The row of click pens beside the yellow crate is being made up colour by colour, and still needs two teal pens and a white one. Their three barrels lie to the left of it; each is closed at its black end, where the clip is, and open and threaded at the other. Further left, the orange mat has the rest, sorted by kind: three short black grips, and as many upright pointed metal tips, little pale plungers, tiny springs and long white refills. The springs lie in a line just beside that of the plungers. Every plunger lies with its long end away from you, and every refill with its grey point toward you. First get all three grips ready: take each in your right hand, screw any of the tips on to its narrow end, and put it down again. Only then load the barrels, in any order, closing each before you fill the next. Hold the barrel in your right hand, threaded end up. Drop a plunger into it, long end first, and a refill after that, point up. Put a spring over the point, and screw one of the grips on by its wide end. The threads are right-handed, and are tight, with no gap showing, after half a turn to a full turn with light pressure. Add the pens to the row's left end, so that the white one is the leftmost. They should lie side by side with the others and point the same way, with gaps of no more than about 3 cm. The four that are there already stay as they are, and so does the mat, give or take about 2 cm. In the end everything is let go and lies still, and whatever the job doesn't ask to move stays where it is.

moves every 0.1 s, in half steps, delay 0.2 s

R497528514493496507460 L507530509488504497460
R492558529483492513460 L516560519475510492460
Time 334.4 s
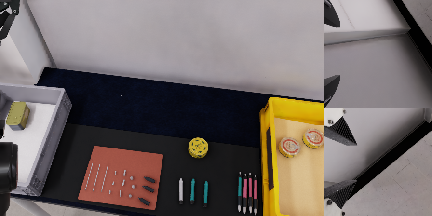C557 R571500310504407536556472422082e581641229 L429543349491423563591520537082e418654249

R484604553470488525460 L529602530459518485460e495516460
R481632566463484533464 L535628537448522482462e489514461
R478646572461482535477e454538448 L539638535445522484478
R481646568461482535486e470526452 L537638533445522484487
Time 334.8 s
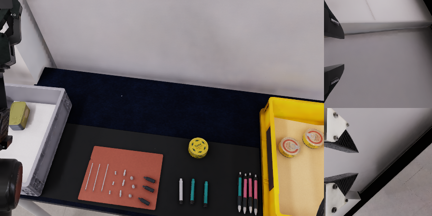C557 R569516319514416552565468431041e574646224 L433562356492444583596519522039e419656245

R477644568459482533494 L534636527446518482495
R477642566461482533500 L530636522446514482500e513500507
R477642566461482535500e468512483 L533636515446512482500e513498515
R479644568461482535500e477506492 L525628510449506486500
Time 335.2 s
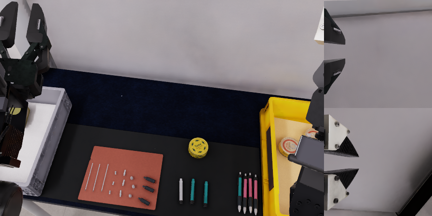C557 R565548335524442578582469452028e565652217 L442596363502487599600510500026e424658242

R475636562462484531500 L528630504451504484500
R479636562463484533500 L530632500451502486500
R473638558460482531500e469502513 L530638494449500486500e548494518
R476638552460484529500e483498517 L531636489451498488500e534492519
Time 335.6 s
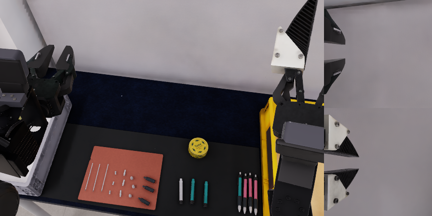C557 R560577348523472593593479470028e559653217 L448624363505524597600499495026e431657245

R475628540464486523500 L521638482451492490500
R471626535464486521500 L524642474451490490500
R462634527461482517500e497496518 L519646468451486492500
R460630521463482513500e512494519 L523648464451484492500
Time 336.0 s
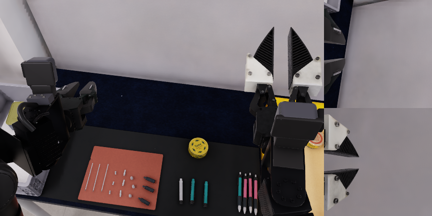C557 R555602356516499599598487484028e555653219 L454648359504551586600491500026e436656247

R465628509462482505500 L527650458451482490500
R458632503462482503500 L528650454451480490500
R451630494464480501500 L532650449451478488500
R449634486464478499500e535492511 L534646445453476488500
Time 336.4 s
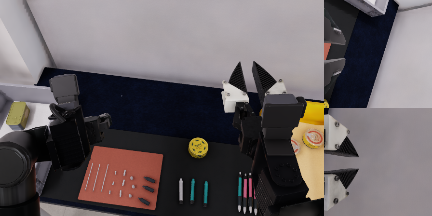C557 R545629358502526596600491501028e556652222 L458676351498576565597487518026e436656247

R446634476465476493500e551488508 L533646443453474488500
R451634470467474487500 L533644443453474486500e498500502
R449634464469470485500 L533642439455470486500
R447634462469466486500 L525638438457466487500
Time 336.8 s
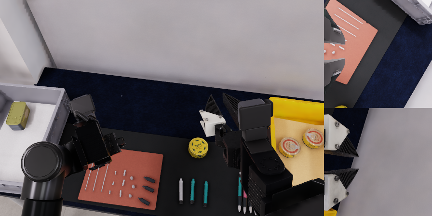C557 R533656353487549586597491520028e563650224 L465705341499593536590486540026e437657246

R449634460473462484500 L529624441461468487500
R451628460477460484500 L526608448467472489500
R454630456478456482500 L519572466477480492500
R458628457478454482500e572446540 L510546477486488495500
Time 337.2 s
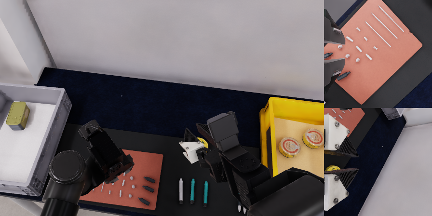C557 R518683345470566569587490548028e574646226 L470729330502600510577492563026e438656247

R463624459482450481500e558442549 L507516493494496498500e481496512
R467618463486448481500 L504506496e475498510
R465616461489444483500
R456614457491438485500
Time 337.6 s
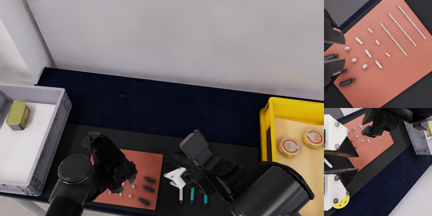C557 R505709333456578545562490578028e583638234 L471735327504600503574495567026e437655249

R463598467493444485500
R464586471495450486500 Le473496508
R467554485497466492500 Le465494511
R477534492498480496500 L496500502
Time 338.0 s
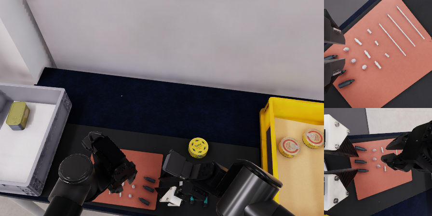C557 R496730323450585520525492596028e580633243 L472735326505600503573495568026e435655250

R486512501500490498500 L506498500
R494502502
R496498502
hold
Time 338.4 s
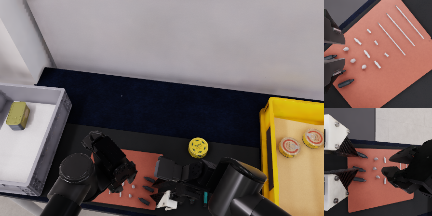C557 R494735322451586514516493598028e576632247 L471735327503600503574495567026e432655251

hold
hold
hold
hold
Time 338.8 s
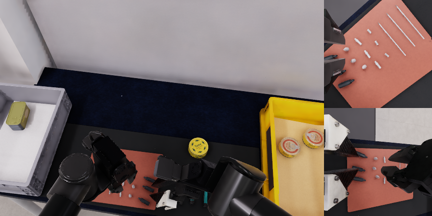C557 R494735322451586514516493598028e575632247 L471735327503600503574495567026e432654251

hold
R490500495498514502500 L507506489
R481500490494526502500 L512510479502498498500
R466506473490536505500 L512524475
R457514467490542505500 L510534479e482500499
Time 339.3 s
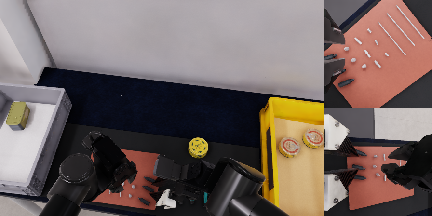C557 R493734323452586518526494596028e574634245 L472735326504600504573494568026e431655251

R457522465490532505500 L505528488e479494512
R461528467493522507500 L493522493
R480526482496512504500 L500510498
R493524485 L500506498
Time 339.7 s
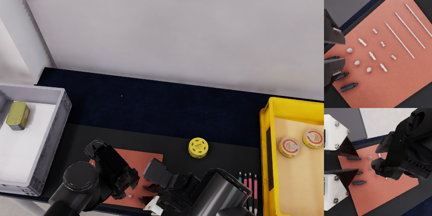C557 R487738319455585526548499588028e570640240 L474740323505600504573494568026e429655250

R499514492 Le487494511
R500506496 Le487494509
R500504496 L494502498
R500502496
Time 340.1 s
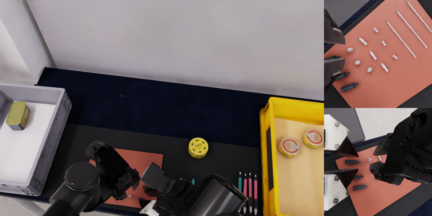C557 R486740318455585526549500587028e568642239 L473741323504600504573494568026e428654251

L502502496
hold
hold
hold
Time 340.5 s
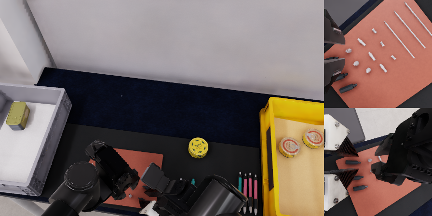C557 R486740318455585526549500587028e568642239 L474741323504600504573494568026e427654251

hold
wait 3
R500508500498500500492 L498508500500500502490
R500516500498498498492 L498516500500500502490
R498522502500498498493 L500522500498500500492
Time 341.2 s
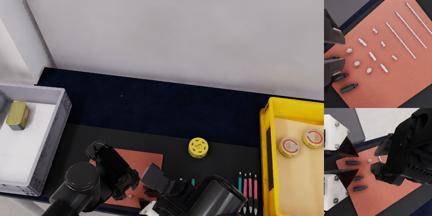C557 R486741318455586525549500587025e568642239 L473742323504600504573495568022e427654252

R496522504 L502524500e497492516
R498520502 L502522500e493490517
R498518500 L496520498
R498512500 L500514498
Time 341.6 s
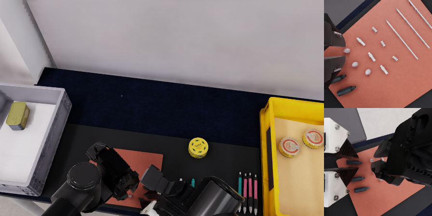C557 R486745318456586525549500587020e566642239 L473746323504600503573495568017e428653253

R496508498 L500508500
R498504498
Re502494506
L504500500
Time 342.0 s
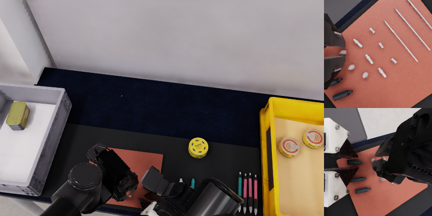C557 R486747318456586525549500587020e565642239 L473747323504600503573495568017e427653254

R502498506 L504500500
R507498509
hold
hold
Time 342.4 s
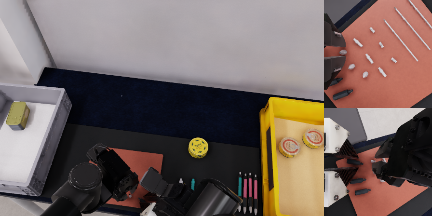C557 R486747318456586525548500588020e566642240 L473747323504600503573495568017e427653254

hold
hold
hold
R500502498
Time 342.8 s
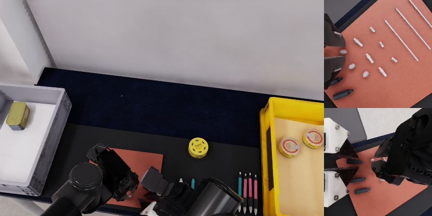C557 R486747318455586525548500588020e566642240 L473747323504600503573495568017e428653254

R498502498
R498504498
R498504498
R496504498
R494504498
R494504497
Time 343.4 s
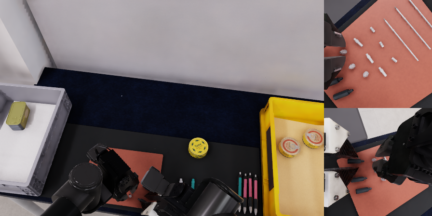C557 R487748318456586525549500587020e566642240 L473747323504600503573495568017e428653254

R496502496
R496502496
R496504496
R496506496e503494508
R496506496e503494508
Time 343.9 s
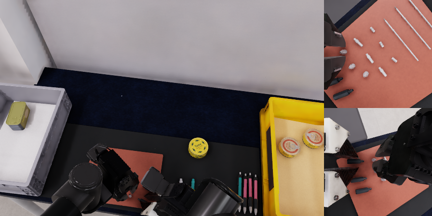C557 R486748318456586525549500587020e565642240 L473747323504600503573495568017e428653254

R500500500
hold
R500498498
R502498498
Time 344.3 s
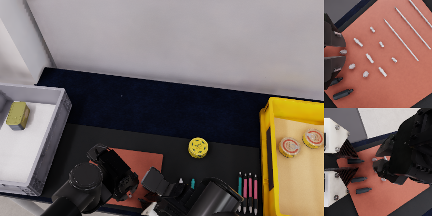C557 R487748318456586525549500587020e566641241 L473747323504600503573495568017e428653254

hold
hold
hold
hold
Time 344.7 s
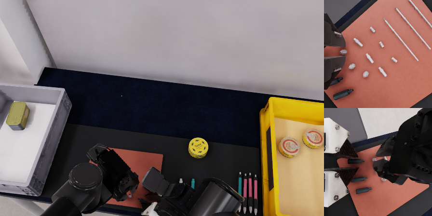C557 R487748318455586525548500588020e566641241 L473747323504600503573495568017e428653254

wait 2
L502504498
L502506498
L500504498
L498504500
hold
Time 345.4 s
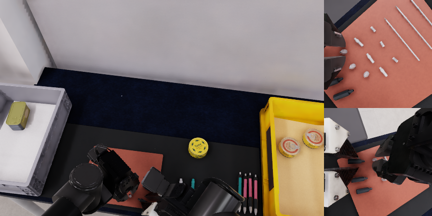C557 R487748318455586525548500588020e566641241 L473748323504600503573495568017e428652255

L500502500e489492511
L502502502e487492511
L494504504
L498502502
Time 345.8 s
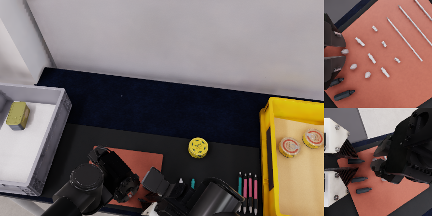C557 R487748318456586525548500588020e566641241 L474749323504600503573495568017e427652255

L496502500
L498502502
L498504500
L498504500e491494509
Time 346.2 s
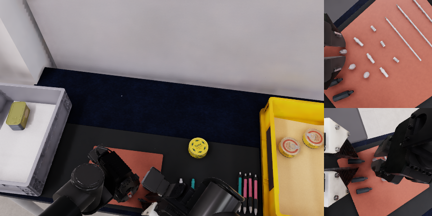C557 R487748318456586525548500588020e566641241 L474749323504600503574495568017e427651256

Le491492511
L500500500
hold
hold
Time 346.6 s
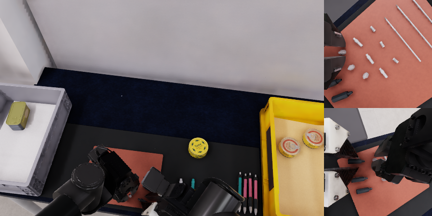C557 R487748318456586525548500588020e566641241 L473750323503600503574495568017e426651257

hold
R498498500
R496498498500502502500
R496498500
R498502498
hold
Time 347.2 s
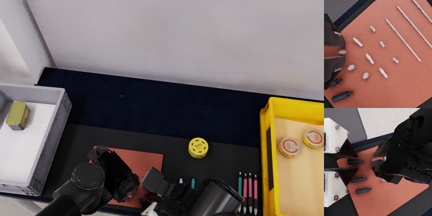C557 R486748318455586525549500587020e566641241 L473750323504600503574495568017e426651257

hold
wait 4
R500500502500500500480 L500500500500500500490
R500500502500500500480 L500500500500500500490
R498498500500500500486 L500500500500500500492
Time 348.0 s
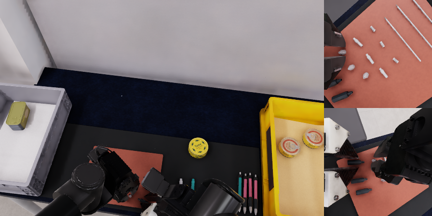C557 R486748318455586525549500587013e567641241 L473750323503600503574496568013e426651257

R498498500500500500489 L500498500
R498500500500500500489
R498500500500500500489
hold
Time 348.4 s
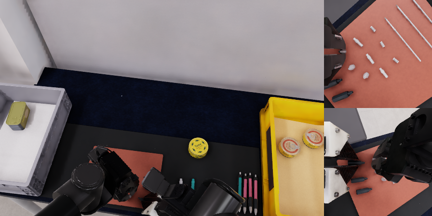C557 R486748318455586525549500587012e566641241 L474749323504600503574495567009e425651257

hold
hold
R506484498 L500482500
R510470495 L500464500
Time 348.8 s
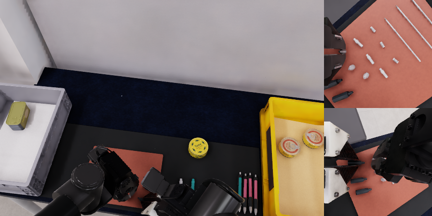C557 R486747317455586525549500587012e568641240 L473749322503600503574496568009e423651256

R518442501519492510490 L506424500500492480500
R529424506538486521490 L510394495501486462500
R550428498546482526490 L504378496502482452500
R559438489548480526490 L511372493504480446500
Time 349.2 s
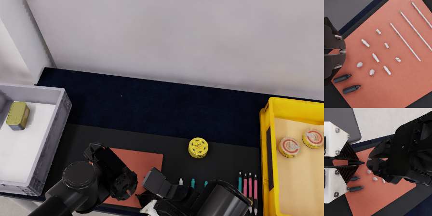C557 R484735320445577534544492589012e576640235 L474736321516599502569487571009e416651252

R559440489552480528490 L507370493503478444500
R554444494550482528490 L509368491503476440500
R545476490532488517490 L502422498503486464500e459494459
R536470495534486517490 L506438498502488470500e471496466
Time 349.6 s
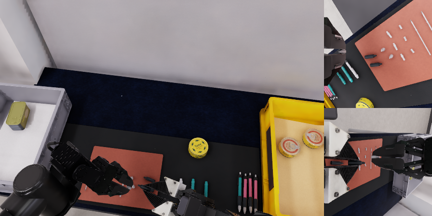C557 R492717320424544548535465587012e589639223 L477708319556582509545461581009e402652239

R522446504542484523490 L522420494501484458500
R518462505530490518490 L510444495502488472500
R509468509523492514490 L514474499501494486500
R499450508532488517490 L532476499501494484500
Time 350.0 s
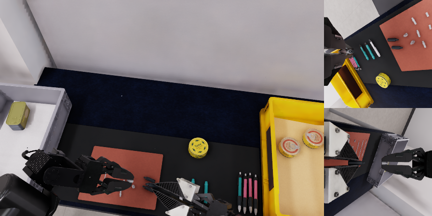C557 R496709319415522548532449580012e583641226 L480697318571569514529453583009e399652232

R493468517519494510490 L530488502501494488500
R479478516508496505490e457504534 L522504500
R481484510e485500509 L512504501
R492494505e502500498 L506502502
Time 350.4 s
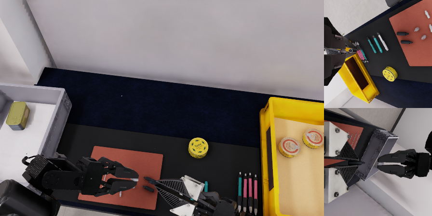C557 R495704320412511546532443576012e574643233 L484695318574565517524451584009e400653230

Re509500493 L500500504
Re509500493 L500498504
Re509500493 L502498504
Re509500493 L502498504
